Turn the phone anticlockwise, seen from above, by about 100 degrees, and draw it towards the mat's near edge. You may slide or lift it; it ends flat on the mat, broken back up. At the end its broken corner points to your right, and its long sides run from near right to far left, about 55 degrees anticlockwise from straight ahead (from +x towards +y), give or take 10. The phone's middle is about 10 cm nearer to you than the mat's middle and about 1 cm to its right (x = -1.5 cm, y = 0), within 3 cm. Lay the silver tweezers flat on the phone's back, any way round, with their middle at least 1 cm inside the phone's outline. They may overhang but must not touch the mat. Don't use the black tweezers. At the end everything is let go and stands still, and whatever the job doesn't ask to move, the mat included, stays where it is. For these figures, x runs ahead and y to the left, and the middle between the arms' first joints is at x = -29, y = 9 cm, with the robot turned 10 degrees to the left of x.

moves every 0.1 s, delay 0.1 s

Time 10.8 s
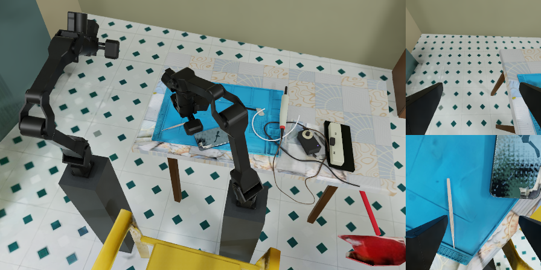C555 R479772447500600497541497409086 L403713494510563577599505484087

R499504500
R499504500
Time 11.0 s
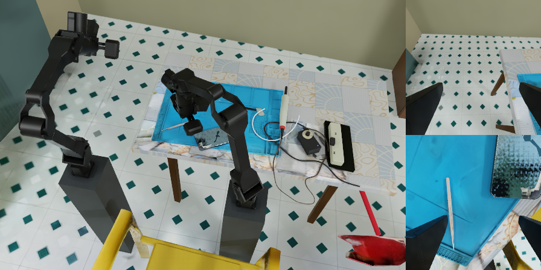C555 R479773447500600497541497409086 L403713494510563577599505484087

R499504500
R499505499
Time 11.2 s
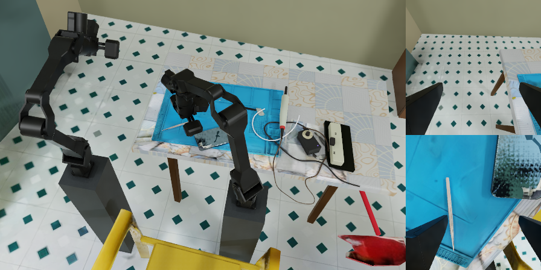C555 R479774447500600497541497409086 L403713494510563577599505484087

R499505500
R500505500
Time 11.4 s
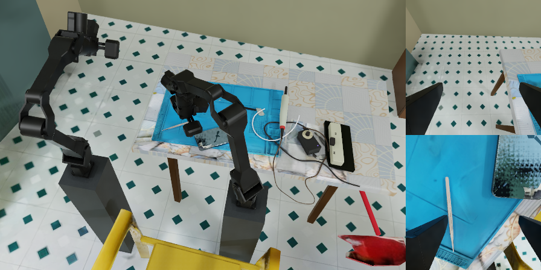C555 R478775447500600497542497409086 L403713494510563577599505484087

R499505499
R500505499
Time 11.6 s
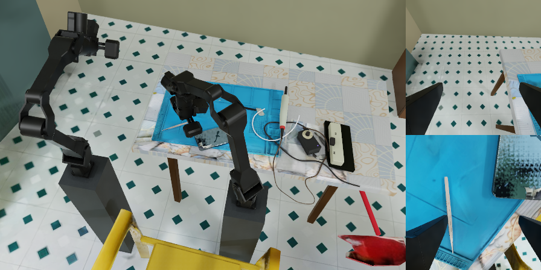C555 R478776447500600497541497409086 L403713494510563577599505484087

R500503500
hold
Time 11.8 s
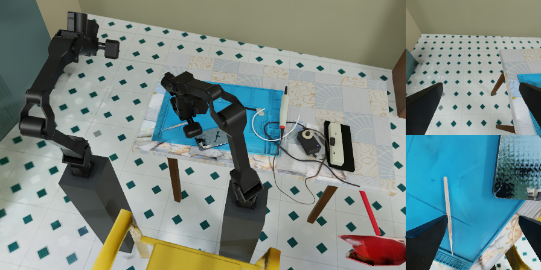C555 R478777447500600497541497409086 L403713494510563577599505484087

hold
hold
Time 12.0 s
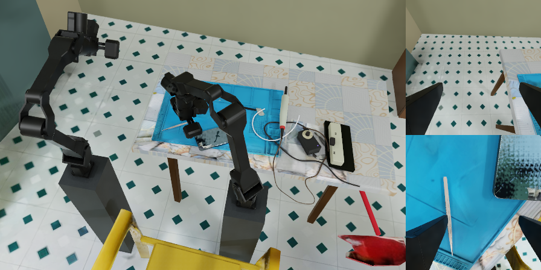C555 R478777447500600497541497409086 L403713494510563577599505484087

R496501503500500500460
R493502507500500500460
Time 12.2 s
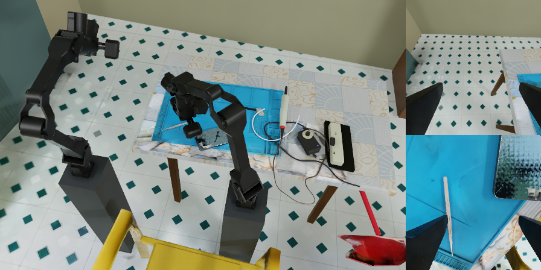C555 R478777447500600497541497409071 L403713494510563577599505484087

R491502509500500500460
R492502508500500500479
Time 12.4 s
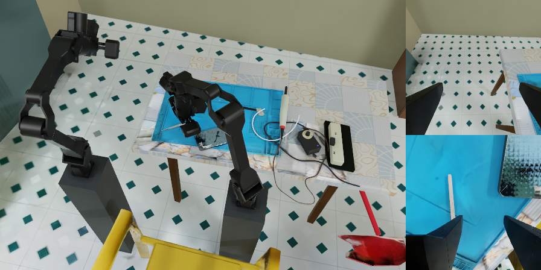C555 R476777449500600497542497409028 L403713494510563577599505484087

R494501505
R494501505
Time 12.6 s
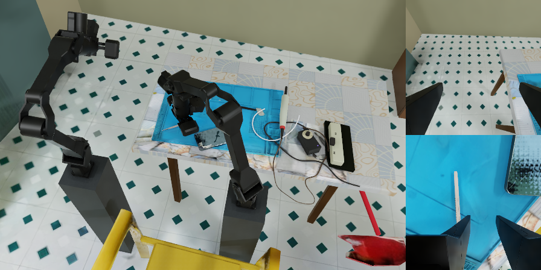C555 R475778450500600497541497409028 L403713494510563577599505484087

R493502505
R494502506
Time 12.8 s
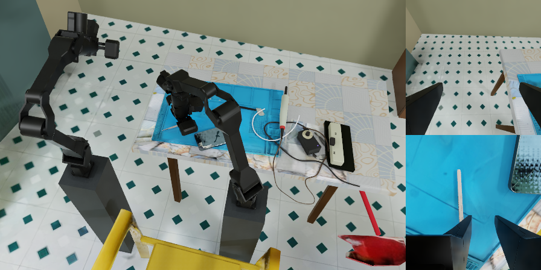C555 R474778451500600497541497409028 L403713494510563577599505484087

R495502505
R495501504
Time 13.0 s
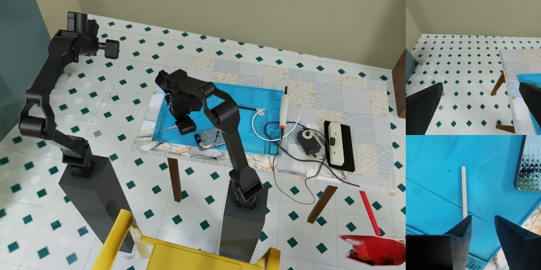C555 R473779452500600497542497409028 L403713494510563577599505484087

R495501505
R496501504499501501500
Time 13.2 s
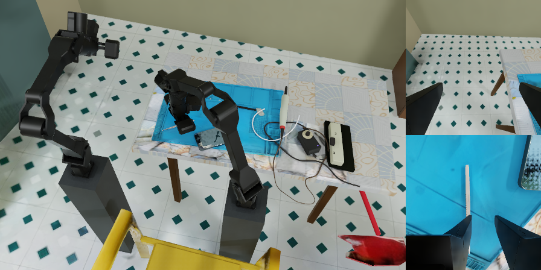C555 R472779453500600497541497409028 L403713494510563577599505484087

R497500504
R497501503
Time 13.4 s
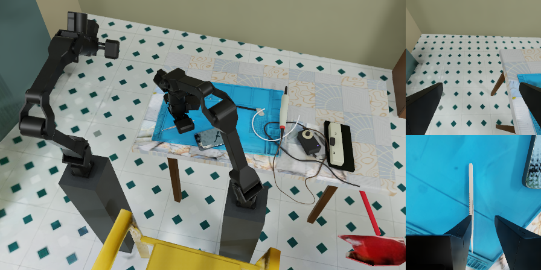C555 R471779454500600496541496409028 L403713494510563577599505484087

R497501502
R497501503
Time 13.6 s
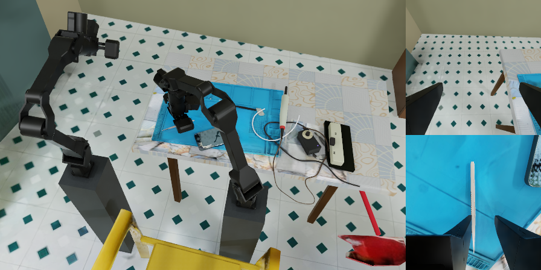C555 R470780454500600496541496409028 L403713494510563577599505484087

R497501503
R497502503
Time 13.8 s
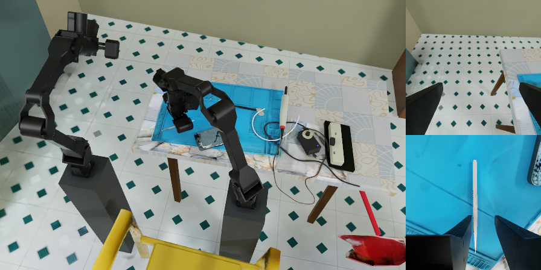C555 R470780455500600496541496409028 L403713494510563577599505484087

R498502502
R497501502
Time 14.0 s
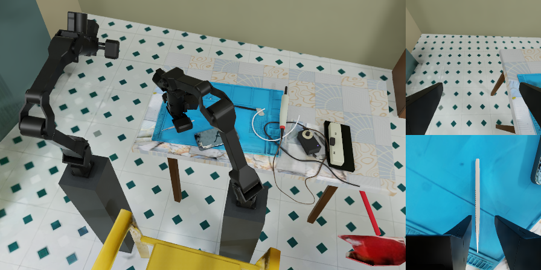C555 R469780455500600496541496409028 L403713494510563577599505484087

R498503502
R498501502
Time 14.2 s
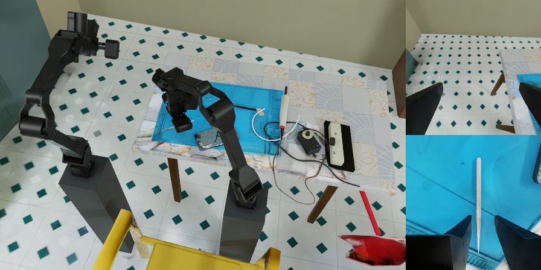C555 R469781455500600495541496409028 L403713494510563577599505484087

R499502501
R498503502
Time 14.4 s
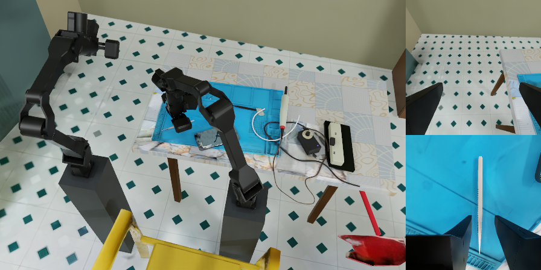C555 R469781455500600495541496409028 L403713494510563577599505484087

R498502502
hold
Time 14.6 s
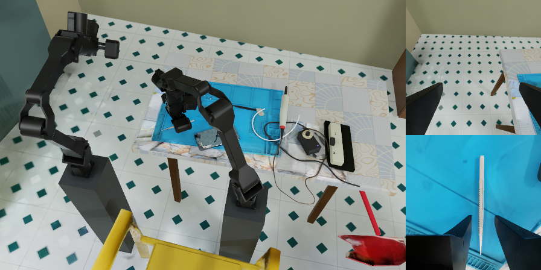C555 R468782456500600495541496409028 L403713494510563577599505484087

hold
hold
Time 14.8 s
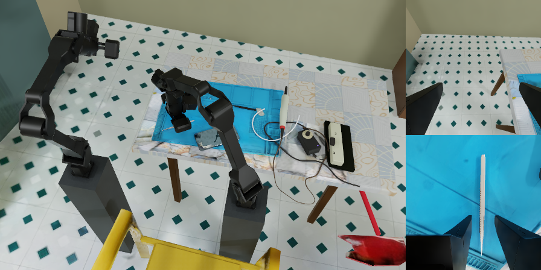C555 R468782456500600496541496409028 L403713494510563577599505484087

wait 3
R500502500501499499500
R501504499
R502505500
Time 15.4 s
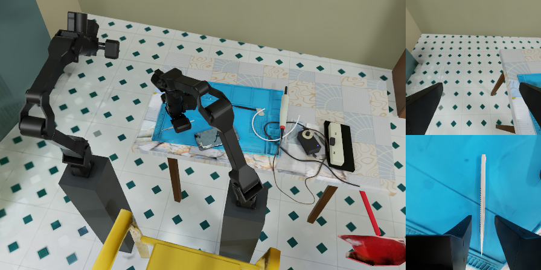C555 R468783456500600496541497409028 L403713494510563577599505484087

R502503501501499500500
R501504501
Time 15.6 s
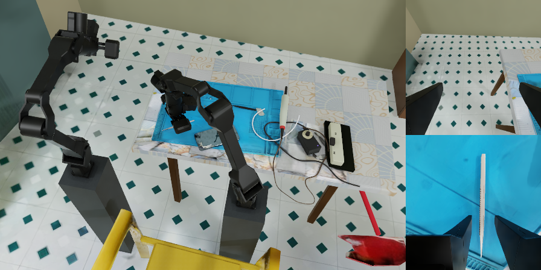C555 R468783456500600497542497409028 L403713494510563577599505484087

R501505500
R501504500
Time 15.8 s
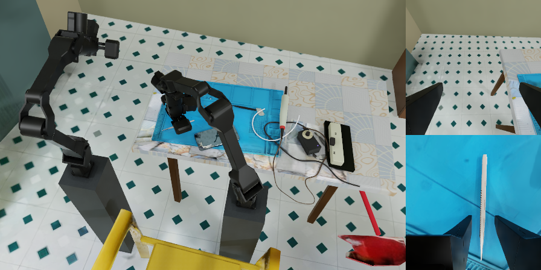C555 R469784456500600497542497409028 L403713494510563577599505484087

R502504500
R501505500
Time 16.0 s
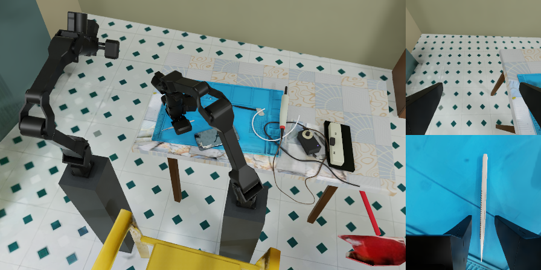C555 R469784456500600498542498409028 L403713494510563577599505484087

R500500500
R500500500
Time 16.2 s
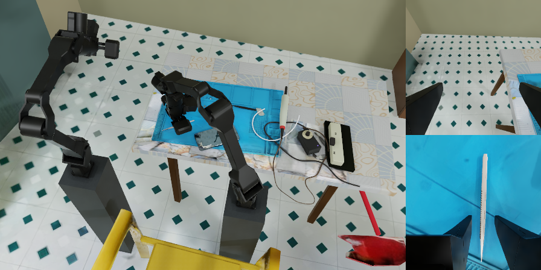C555 R469784456500600498542498409028 L403713494510563577599505484087

R500500500
hold
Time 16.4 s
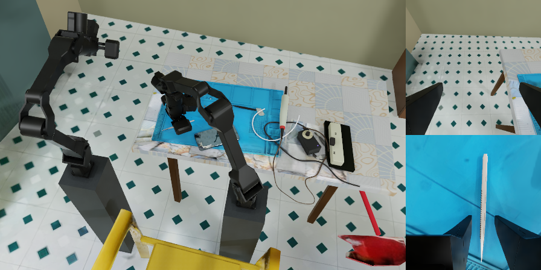C555 R469784456500600497542497409028 L403713494510563577599505484087

hold
R501501500500500500473
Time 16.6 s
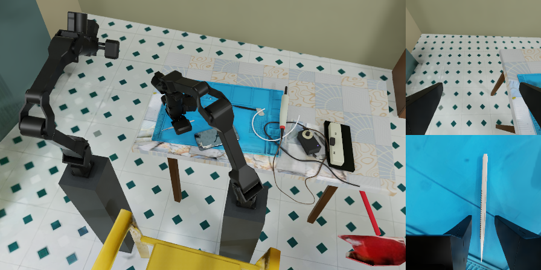C555 R469784456500600497542497409028 L403713494510563577599505484087

R501501500500500500473
R501500500500500500487
